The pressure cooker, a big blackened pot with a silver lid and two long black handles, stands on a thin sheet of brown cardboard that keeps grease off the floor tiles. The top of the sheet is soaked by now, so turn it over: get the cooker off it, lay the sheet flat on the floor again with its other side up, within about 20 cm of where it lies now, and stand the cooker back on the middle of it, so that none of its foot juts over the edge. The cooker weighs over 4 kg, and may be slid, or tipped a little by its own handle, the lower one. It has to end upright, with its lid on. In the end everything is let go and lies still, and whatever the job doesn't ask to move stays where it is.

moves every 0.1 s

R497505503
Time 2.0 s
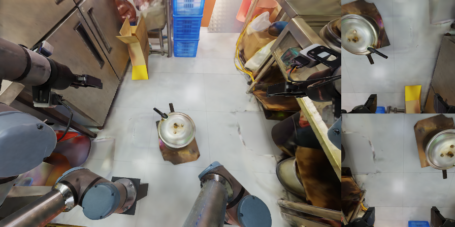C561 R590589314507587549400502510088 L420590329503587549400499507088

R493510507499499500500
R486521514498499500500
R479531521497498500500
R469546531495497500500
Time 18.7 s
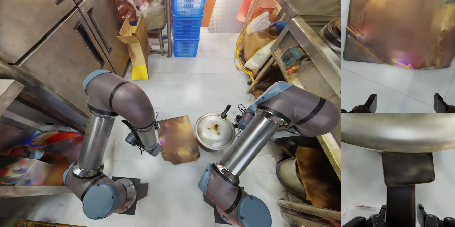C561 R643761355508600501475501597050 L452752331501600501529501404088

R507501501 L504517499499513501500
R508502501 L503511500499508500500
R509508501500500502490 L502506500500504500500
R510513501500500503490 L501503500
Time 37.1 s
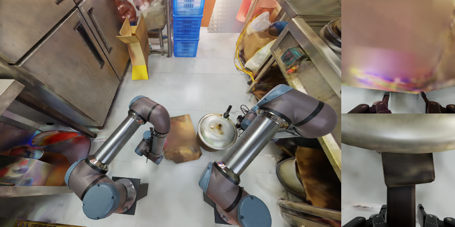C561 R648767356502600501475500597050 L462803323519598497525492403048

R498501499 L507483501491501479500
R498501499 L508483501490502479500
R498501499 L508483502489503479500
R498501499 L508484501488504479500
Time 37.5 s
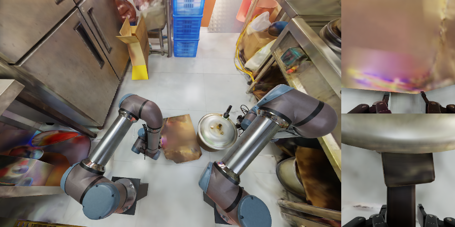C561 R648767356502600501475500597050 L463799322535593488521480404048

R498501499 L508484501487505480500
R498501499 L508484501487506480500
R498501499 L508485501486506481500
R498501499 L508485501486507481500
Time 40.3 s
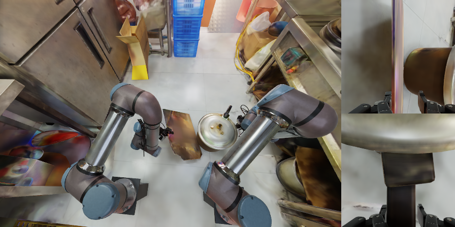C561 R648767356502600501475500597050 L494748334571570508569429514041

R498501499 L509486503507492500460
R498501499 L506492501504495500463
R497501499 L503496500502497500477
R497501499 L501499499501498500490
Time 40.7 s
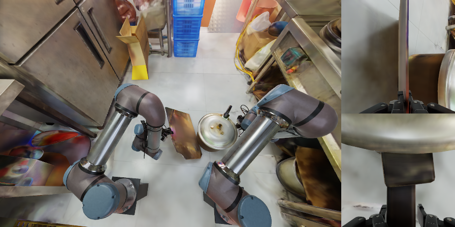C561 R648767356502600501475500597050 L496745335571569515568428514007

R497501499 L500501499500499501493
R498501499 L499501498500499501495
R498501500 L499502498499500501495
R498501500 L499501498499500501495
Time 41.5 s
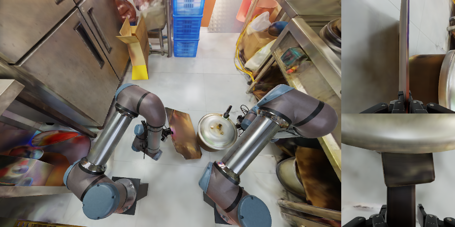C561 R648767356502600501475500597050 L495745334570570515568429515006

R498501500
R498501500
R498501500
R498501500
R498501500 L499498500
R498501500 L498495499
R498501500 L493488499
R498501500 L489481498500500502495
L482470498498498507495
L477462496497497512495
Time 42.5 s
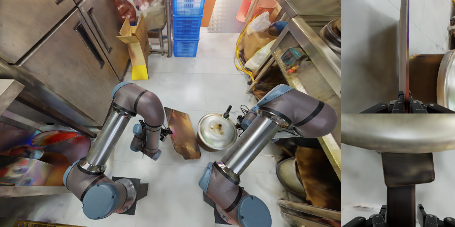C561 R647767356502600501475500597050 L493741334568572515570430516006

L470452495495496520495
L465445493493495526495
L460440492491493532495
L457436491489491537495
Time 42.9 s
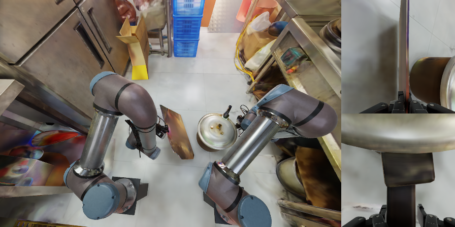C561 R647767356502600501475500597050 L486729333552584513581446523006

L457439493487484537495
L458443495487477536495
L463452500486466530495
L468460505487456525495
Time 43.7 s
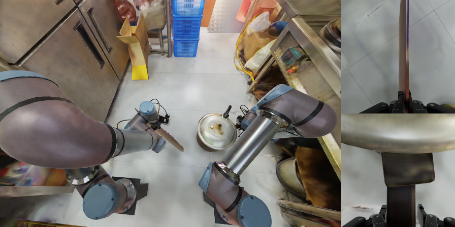C561 R647767356502600501475500597050 L471710335506600506555492583006

L491496526492418504495
L491497527492416502495
L491499527492416500495
L491499527492415499495
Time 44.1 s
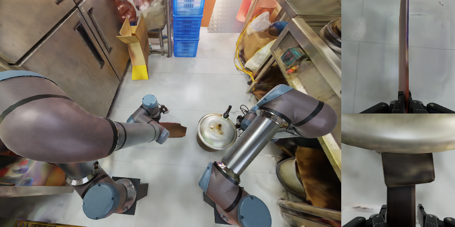C561 R647767356502600501475500597050 L469710341501600502490498599006

L492499527492415497495
L492499528493415496495
L494504526492420493495
L495508525492425491495
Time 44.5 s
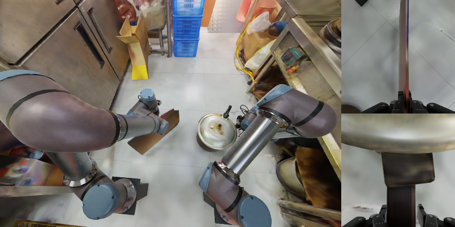C561 R647767356502600501475500597050 L467710347505600497428505569006

L499519521490436486495
L502527517489446481495
L506539512489461475495
L508548508489473470495
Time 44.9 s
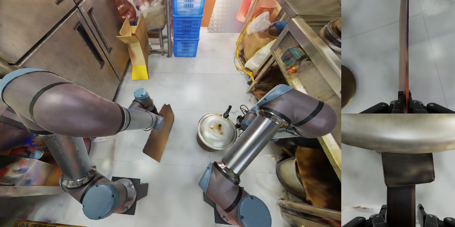C561 R647767356502600501475500597050 L467716351521598495406522528006

L509555505490484467495
L509559503491491465495
L508558501493495466495
L506556501494498468495
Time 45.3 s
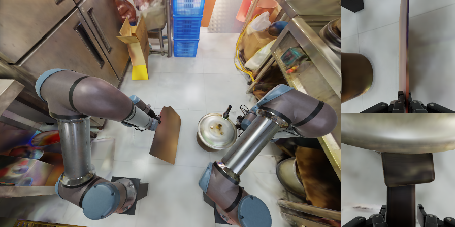C561 R647767356502600501475500597050 L469730352548587491414549516006

L504549500495499472495
L502542501496500476495
L501533501497500481495
L500525501498500486495
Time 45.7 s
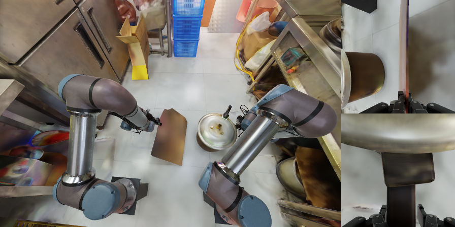C561 R647767356502600501475500597050 L470741352565575488426566513006

L500516501499500491495
L500510501499500494495
L500505501500500497495
L500502501
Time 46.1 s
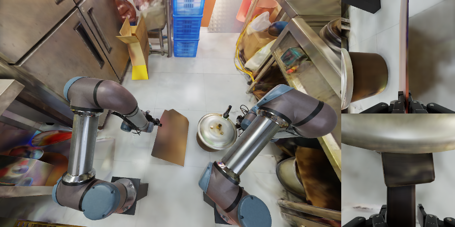C561 R647767356502600501475500597050 L470744352569571487430570513006

hold
hold
hold
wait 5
L499502500500500500514
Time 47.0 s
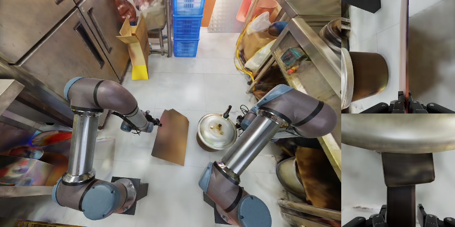C561 R647767356502600501475500597050 L470744352569571488430570513006

L497503500
L494508501500500500513
L491513502500500500513
L484525503499500500528
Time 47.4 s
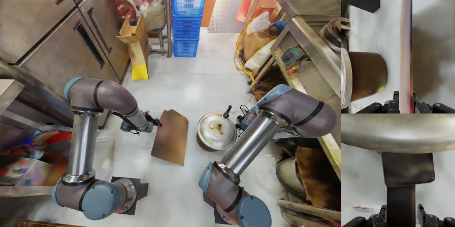C561 R647767356502600501475500597050 L469746352569571488430570513020

L478536504499500500516
R500502500 L471551505499500500531
R500503500499500501490 L466563506500500500531
R496496505500498499490 L465572506500500500530
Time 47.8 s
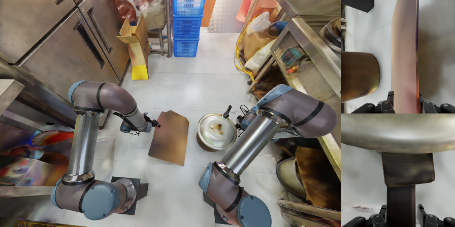C561 R647767356502600501475500597050 L463756354570571488430571513039

R491490511501496497490 L465577505500500500519
R484485525501491496490 L468579505500500500514
R478482539502486495490 L471579504500500500506
R470485559502480496490 L475575503500500500505
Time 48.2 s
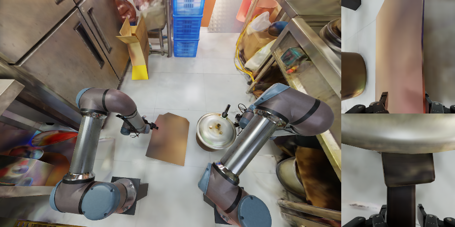C561 R644765360505600501469500595050 L455775355570571488430571513055

R464489574501474497490 L479571502
R455492586501470498490 L483562501
R447496592501467499490 L487555501
R438496592501465499490 L488546501
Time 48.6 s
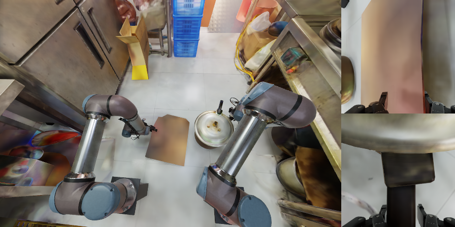C561 R634763379506600503447501585050 L451790356570571488430571513057

R430496590501464500490 L489539501
R422495584501464500490 L485529502
R416495579501464499490 L482520502
R409493571502464499490 L477509503
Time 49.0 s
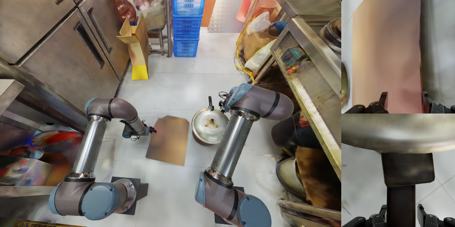C561 R616762399505600505424500565050 L447798356570571488430571513057

R404492565502464499490 L473501504
R399492556503463499490 L471494497499499500500
R395492548503463499490 L469489491500498499500
R392492539503463500490 L471489475500497498487
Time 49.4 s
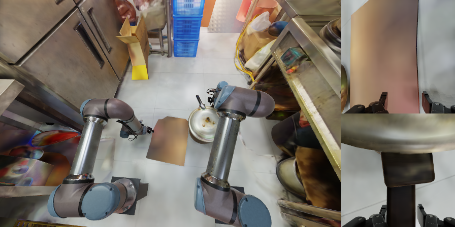C561 R593760413504600509408500539050 L441797356570570488431571512057

R390492532503463500490 L473491459500496497487
R388492523502464500490 L477494444500495496478
R387493516502464500490 L479497435500494496478
R387494507502464500490 L480499429499493495474
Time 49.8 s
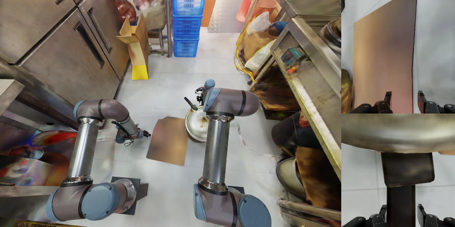C561 R567759419501599511400500510050 L435796344572568491432573510042

R387495500502463500490 L481501424499493495481
R388496491501463500490 L483501428499493496479
R388497484501463501490 L485501434499494496484
R390497474501463501490 L486501440499495496481
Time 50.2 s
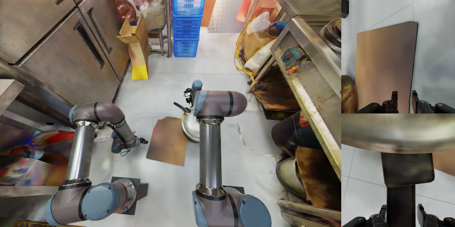C561 R540758417498599512402500479050 L431796327575566495435575505024

R392497467500464501490 L487501444499495496487
R396496459501464501490 L488502446500495497484
R399496453501464500490 L489502447500495497487
R404496445501463500490 L492505453500496497487
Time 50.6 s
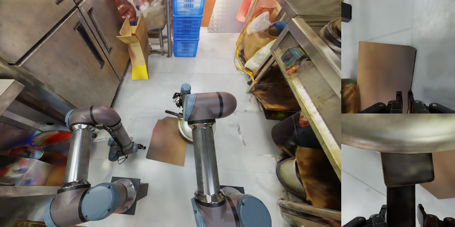C561 R515759407494599510413500451050 L428797314577563498437577503010

R407496439501463500490 L495507459500496497491
R413496431501463501490 L499510467499497498491
R418495426501463501490 L502512473499498498495
R425495419501464501490 L506514481
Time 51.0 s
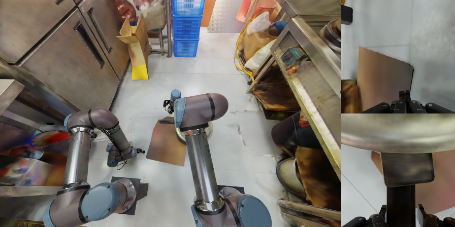C561 R495759391491599508432500427050 L427799306579562500438579501002

R431495414500464501490 L508515486
R439495410500464501490 L508514491
R446496406500464501490 L507513495
R456496411501467501490 L506511497
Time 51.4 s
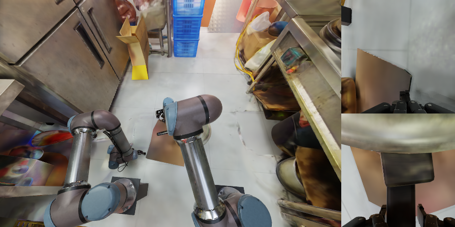C561 R480758369489599504457499410050 L429802304579561500439579500001

R465496417501470501490 L504509498
R474496433501476500490 L503507499
R481496447501481500490 L502505499
R488496465501487500490 L502503499
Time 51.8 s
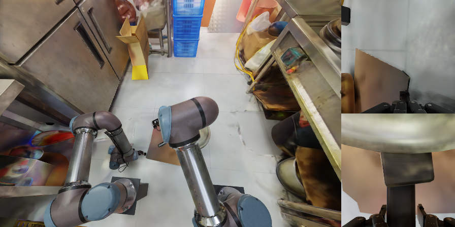C561 R473758352488599502477499403050 L429804303579561500439579500001

R492496480501492501490 L501502499
R495496490501496501490
R496497497
R497497500
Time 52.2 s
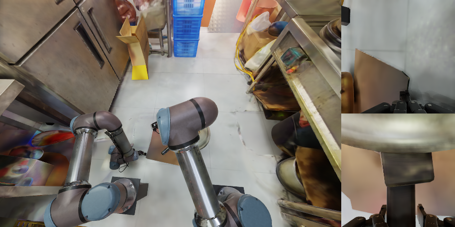C561 R472758348488599502482499402050 L430804303579561500439579500001

R497497501
R497497501
R497497502
R498498502
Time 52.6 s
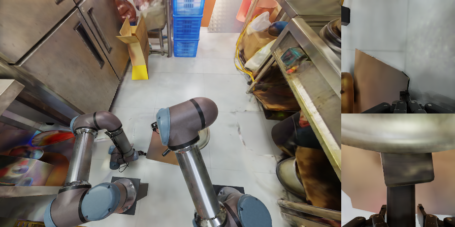C561 R472758348487599502483500402050 L430804303579561500439579500001

hold
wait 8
R498502498
R494503496499499499490
R490507496499499498490
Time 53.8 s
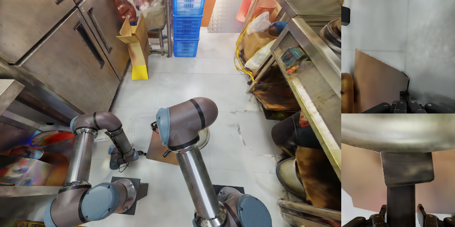C561 R471757348487599502483500402050 L430804303579561500439579500001

R487510496499498497490
R485513496499498496490
R485515496499499495490
R485514497499499496490
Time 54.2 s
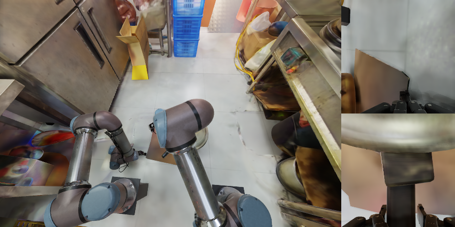C561 R468760347490600502484500401050 L430804303579561500439579500001

R485512498499499496490
R486509499
R486506500
R486504500
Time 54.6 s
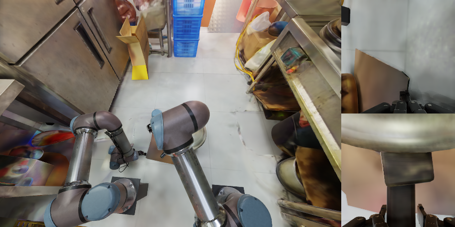C561 R465762347493600501485500401050 L430804303579561500439579500001

R485502501
R485502501
R484501501
R484501501
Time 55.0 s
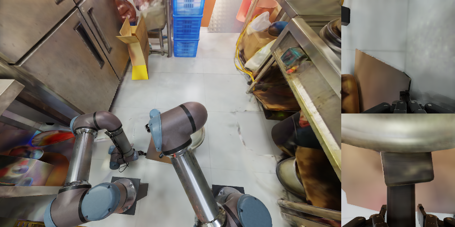C561 R462762348494600501485500401050 L430804303579561500439579500001

R484500501
R484500501
R484500501
R483500501
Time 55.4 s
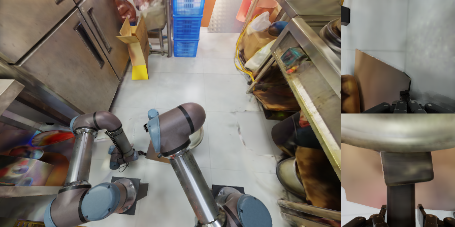C561 R458762348494600501485500401050 L430804303579561500439579500001

R482499502
R483500501
R484500501
R483500501
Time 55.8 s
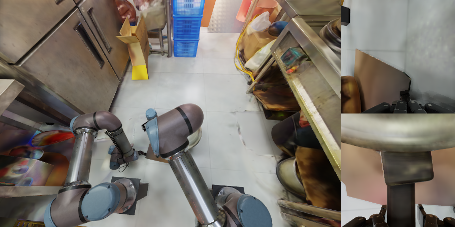C561 R455762349494600501485500401050 L430804303579561500439579500001

R484499501
R484499501
R484499501
R484500502
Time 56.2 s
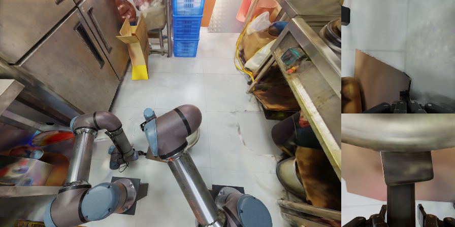C561 R451762349494600501485500401050 L430804303579561500439579500001

R485500502
R485500501
R486500501
R486500501
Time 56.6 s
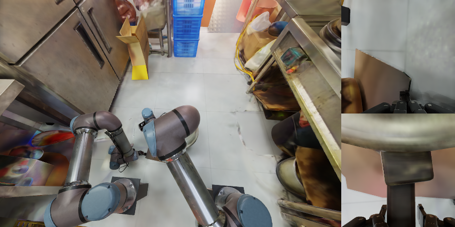C561 R448761350494600501485500401050 L430804303579561500439579500001

R486500501
R486500501
R486499501
R486499501
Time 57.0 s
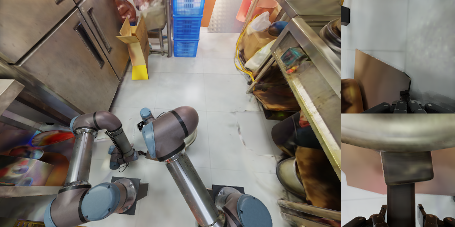C561 R445761350494600501485500401050 L430804303579561500439579500001

R487499501
R487499501
R485499501
R485499502
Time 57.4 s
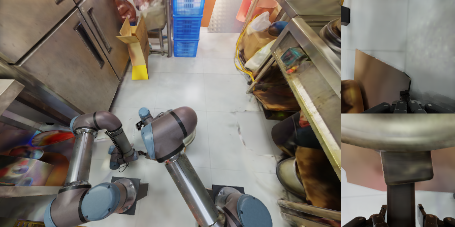C561 R443761351494600501485500401050 L430804303579561500439579500001

R486500501
R486500501
R485500501
R485500501
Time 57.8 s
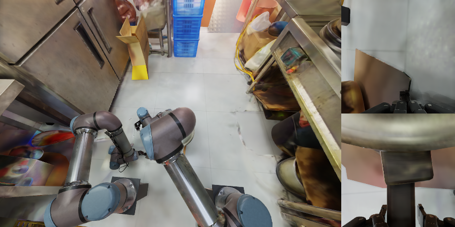C561 R440761351494600501485500401050 L430804303579561500439579500001

R484500501
R484500501
R484501502
R484501502
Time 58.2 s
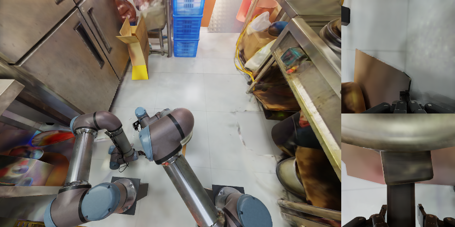C561 R436761352494600501485500401050 L430804303579561500439579500001

R484501502
R484500502
R484500501
R484500501
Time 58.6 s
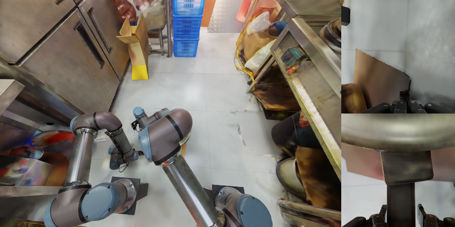C561 R433761352494600501485500401050 L430804303579561500439579500001

R483500501
R483500501
R483500502
R484500502
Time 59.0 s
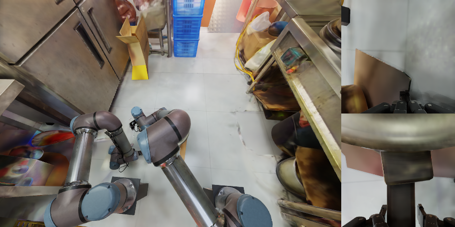C561 R429761353494600501485500401050 L430804303579561500439579500001

R484500502
R484500502
R484500501
R485501501
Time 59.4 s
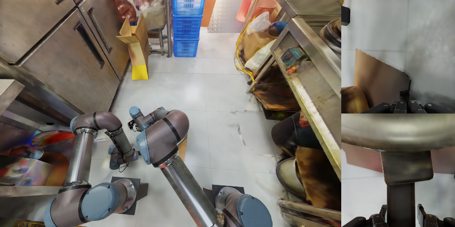C561 R426761354494600501485500401050 L430804303579561500439579500001

R486501501
R489501500
R492500500
R495500500
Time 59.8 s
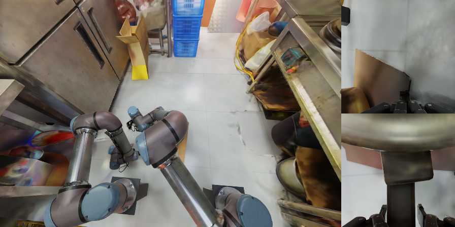C561 R424761354494600501485500401050 L430804303579561500439579500001

R496500500
R497500499
R498500499
R498500499
R498500499
R498500499
R498500499
R498500499
R498500499
R498500499
R498500499
R498500499 L499497501
R498500499 L497494501
